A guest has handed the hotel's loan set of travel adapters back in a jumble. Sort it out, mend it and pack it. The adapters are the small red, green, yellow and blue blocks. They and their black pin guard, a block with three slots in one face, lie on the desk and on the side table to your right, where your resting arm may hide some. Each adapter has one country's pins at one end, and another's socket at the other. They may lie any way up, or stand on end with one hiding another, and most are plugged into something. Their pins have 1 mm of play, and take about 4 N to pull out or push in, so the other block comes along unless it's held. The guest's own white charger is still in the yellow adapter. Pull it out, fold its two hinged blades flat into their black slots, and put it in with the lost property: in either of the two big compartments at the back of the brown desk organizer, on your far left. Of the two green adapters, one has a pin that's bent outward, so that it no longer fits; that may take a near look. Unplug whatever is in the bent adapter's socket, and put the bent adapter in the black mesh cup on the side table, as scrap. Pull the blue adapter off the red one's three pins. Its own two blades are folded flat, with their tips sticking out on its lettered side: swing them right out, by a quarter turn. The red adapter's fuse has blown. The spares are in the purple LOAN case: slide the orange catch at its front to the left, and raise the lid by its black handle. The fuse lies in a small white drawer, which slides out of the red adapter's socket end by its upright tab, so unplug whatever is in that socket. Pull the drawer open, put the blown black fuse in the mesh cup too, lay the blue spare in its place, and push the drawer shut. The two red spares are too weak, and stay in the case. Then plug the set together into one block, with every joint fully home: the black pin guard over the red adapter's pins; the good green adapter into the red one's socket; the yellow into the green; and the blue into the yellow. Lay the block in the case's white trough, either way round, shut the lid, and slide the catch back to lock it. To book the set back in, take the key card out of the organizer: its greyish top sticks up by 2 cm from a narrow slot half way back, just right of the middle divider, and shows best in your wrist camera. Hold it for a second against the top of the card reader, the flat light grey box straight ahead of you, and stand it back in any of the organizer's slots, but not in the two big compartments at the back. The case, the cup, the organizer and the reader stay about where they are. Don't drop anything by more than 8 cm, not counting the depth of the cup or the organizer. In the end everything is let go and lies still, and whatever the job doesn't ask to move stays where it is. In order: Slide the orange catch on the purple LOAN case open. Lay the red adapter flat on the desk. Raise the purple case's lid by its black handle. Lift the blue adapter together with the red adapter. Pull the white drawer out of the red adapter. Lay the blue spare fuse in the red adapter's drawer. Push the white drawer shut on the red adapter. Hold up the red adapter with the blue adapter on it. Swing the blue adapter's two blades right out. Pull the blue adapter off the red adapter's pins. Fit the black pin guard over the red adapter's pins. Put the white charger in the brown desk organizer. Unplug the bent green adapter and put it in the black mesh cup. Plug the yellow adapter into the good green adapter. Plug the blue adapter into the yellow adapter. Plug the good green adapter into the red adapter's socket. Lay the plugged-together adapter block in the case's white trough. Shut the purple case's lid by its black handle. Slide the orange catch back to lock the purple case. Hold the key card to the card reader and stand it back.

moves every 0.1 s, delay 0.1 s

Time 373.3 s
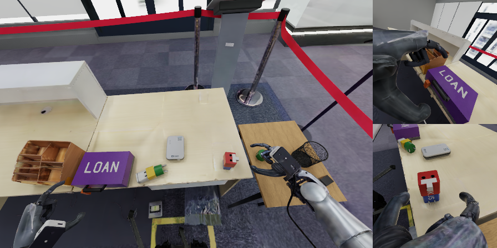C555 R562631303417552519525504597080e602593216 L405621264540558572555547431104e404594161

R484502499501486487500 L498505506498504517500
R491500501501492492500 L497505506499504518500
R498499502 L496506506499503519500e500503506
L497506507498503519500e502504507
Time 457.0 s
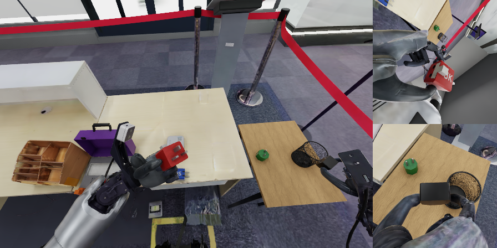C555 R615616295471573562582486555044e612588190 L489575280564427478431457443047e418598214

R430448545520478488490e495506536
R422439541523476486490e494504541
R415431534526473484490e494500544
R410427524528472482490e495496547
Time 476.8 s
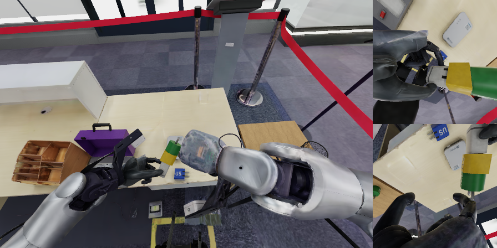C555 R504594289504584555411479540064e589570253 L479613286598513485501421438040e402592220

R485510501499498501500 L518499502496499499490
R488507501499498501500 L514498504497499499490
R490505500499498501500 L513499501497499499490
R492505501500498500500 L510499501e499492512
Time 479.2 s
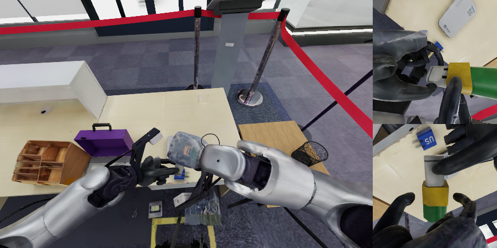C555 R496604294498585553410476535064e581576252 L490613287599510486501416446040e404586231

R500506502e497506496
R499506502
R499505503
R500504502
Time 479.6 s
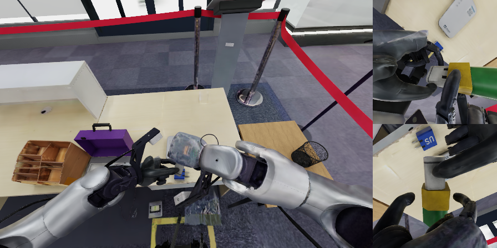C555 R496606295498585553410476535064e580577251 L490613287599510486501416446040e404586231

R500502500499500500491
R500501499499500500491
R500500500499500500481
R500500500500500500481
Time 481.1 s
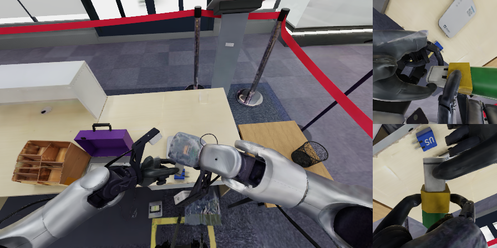C555 R496607295497586552409476534042e580577251 L490613286599510486501416446040e403586231

R504497507 L498505495e492492506
R504497506 L498504496e491491508
R502495505 L495500500
R502496506 L497500497
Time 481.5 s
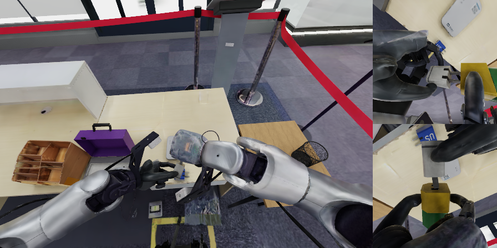C555 R497606297498585552409476535042e581576252 L488615285599510487501416446040e401585231

R502496506 L498503494
R502496505 L499503495
R501497503 L500502497
R501499502 L500501498e498497502
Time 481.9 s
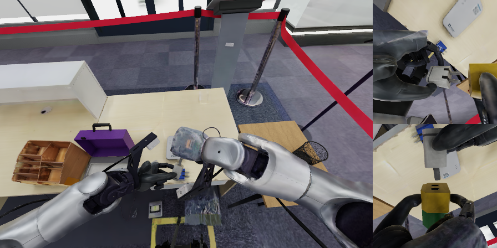C555 R498605298498585552409476535042e581575252 L488615284599510487501416446040e400585231

L500501498
hold
hold
hold
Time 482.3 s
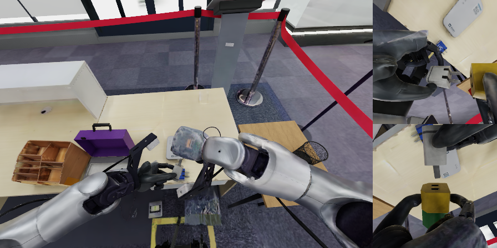C555 R498605298498585552409476535042e581575252 L488616283599510486501416446040e399584231

hold
hold
hold
hold
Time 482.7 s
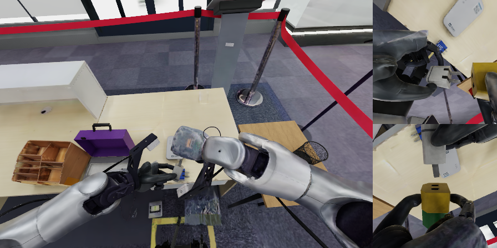C555 R498605299498585552409476535042e581575252 L488616283599510486501416446040e399584231

L495496506
L490492513
L494492515
L500494512
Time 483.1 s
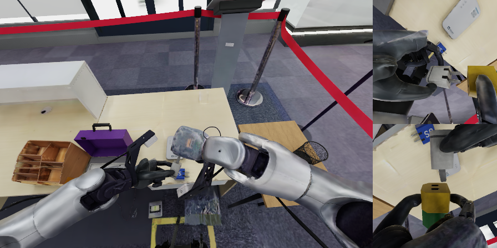C555 R498605299498585552409476535042e581575252 L485614287599510487501416446040e399583232

L505496506
L507498503
L508499500
L508499499
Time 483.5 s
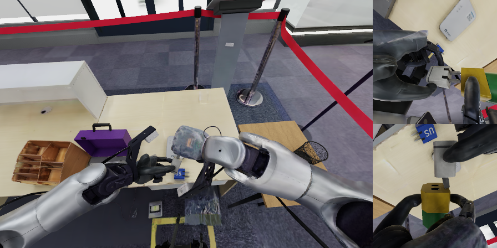C555 R498605299498585552410476535042e581575252 L487613288599510486501416446040e400582234

L508499500
L508499501
L508498502
L507498502
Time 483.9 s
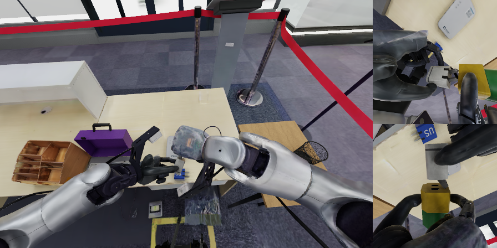C555 R498605299498585552410476535042e581575252 L490613288599510486501416446040e402582235

L507498503
L507498504
L505497505
L503497505
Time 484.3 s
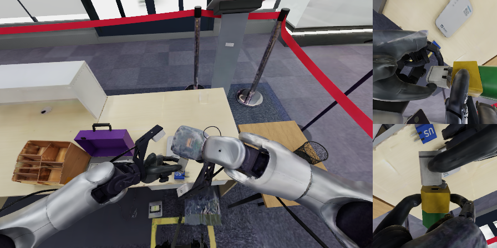C555 R498605299498585552410476535042e581575252 L492612289599510486501416446040e404582236

L502497504
L503497504
L503497505
L503497504
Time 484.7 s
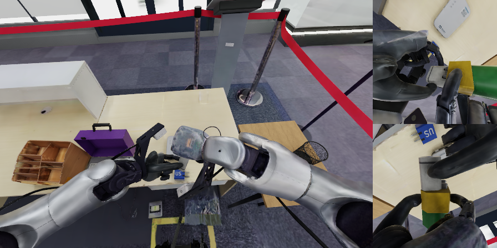C555 R498605299498585552410476535042e581575252 L493612290598510486501416446040e405582237

L502497503
L501497503
L501497502
L501497502
L501497502
L501497502
L501497502
L501497502
L493504491
L485510481502499500490
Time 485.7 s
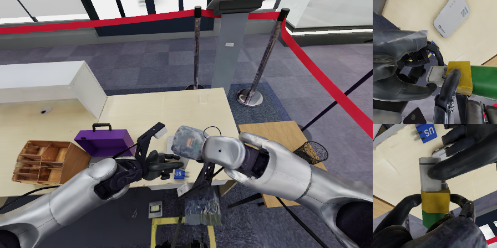C555 R498605299498585552409476535042e581575252 L493611290599510486500416445040e404582236

L484514481
L476508491504499502490
L467498500510499502490
L463497503511498503490
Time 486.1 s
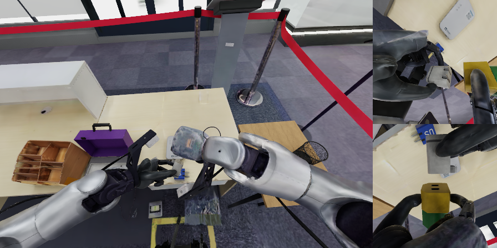C555 R498605298498585552409476535042e581575252 L484612286599512488502421438040e396582231

L462498504510498504490
L462497504511498505490
L461496506511498506490
L475499503506499504490
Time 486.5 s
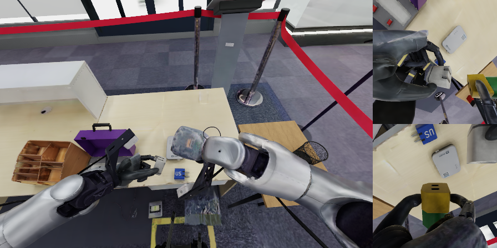C555 R498605298498585552409476535042e581575252 L472610287598518493507431428040e387580227

L475499503506499504490
L470497504509499505490
L462498505510498507490
L474500502505499505490
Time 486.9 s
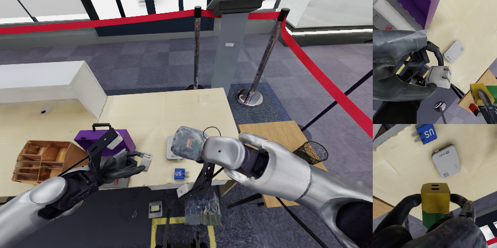C555 R498605299498585552409476535042e581575252 L459608290596526498514443419040e379576224

L474500503505499506490e488496489
L469498504507499508490e486493488
L463501503507498509490
L475501502505499506490
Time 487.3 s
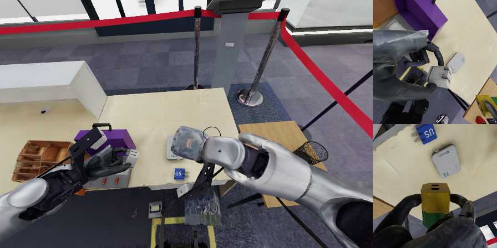C555 R498605299498585552409476535042e581575252 L447607291594535503520453414040e374572220

L474500503504499506490
L468500504505499509490
L461499506507498511490
L475499504505499507490
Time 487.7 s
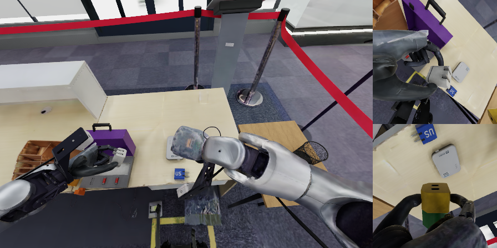C555 R498605299498585552409476535042e581575252 L438606293590543506525461412040e369568217

L474501503503498507490
L468501504504498510490
L461500506504498512490
L475500504502499508490
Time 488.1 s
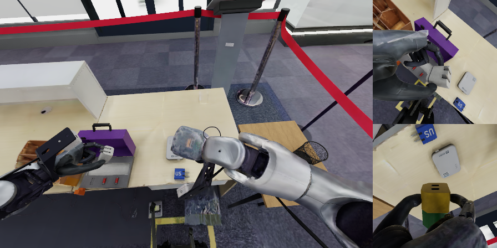C555 R498605299498585552409476535041e581575252 L425606295583555512532471410040e365564215

L474501504502498508490
L468503504503498511490
L461502506503497513490
L476501503501498508490
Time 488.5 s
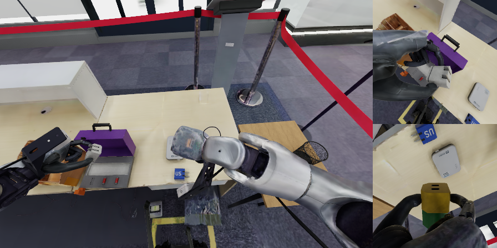C555 R498605299498585552409476535041e581575252 L413606297574565516538480410040e362560213

L475502504500498508490
L468504504500498511490
L461503506501496513490
L462503506500496513490
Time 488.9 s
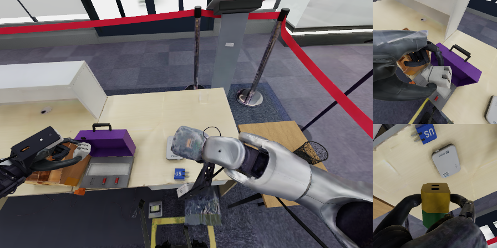C555 R498605299498585552409476535041e581575252 L402606299564574519543486411040e361556212

L462504506499496513490
L463503506498496513490
L463504506498495512490
L463504506498495512490e500500499
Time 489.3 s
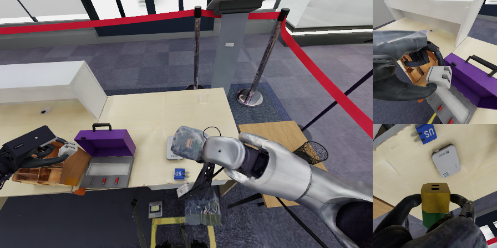C555 R498605299498585552409476535041e581575252 L389608301551584521549492413040e360554211

L464505505497495512490e501501500
L465509503495495511490
L465509504494495511490
L467505507496495511490
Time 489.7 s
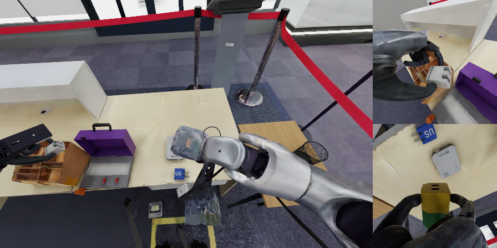C555 R498605299498585552409476535041e581575252 L374610303534592519556497417040e360554212

L474510506497496509490
L480514504497496506490
L485514502497497505490
L492508501498499503490
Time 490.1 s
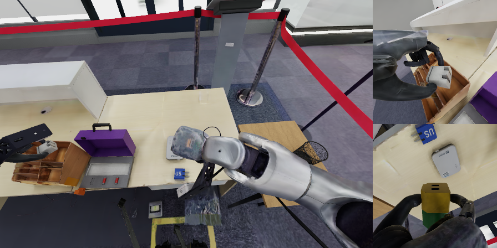C555 R498605299498585552409476535041e581575252 L364613305522596517561500421040e361555215

L498509500
L500512499
L500513499
L500512498
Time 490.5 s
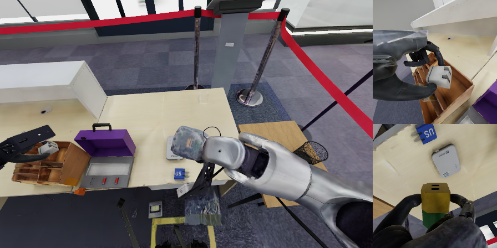C555 R498605299498585552409476535041e581575252 L362617305521596516561500421040e363556217

L499510498
L499509498
L499508498
L500508498
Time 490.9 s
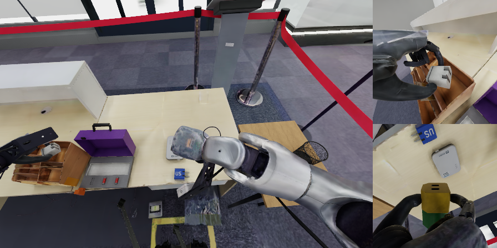C555 R498605299498585552409476535041e581575252 L362619305521596516561500421040e363558217

L500508498
L499507499
L499505499499500501522
L499503498499500501522
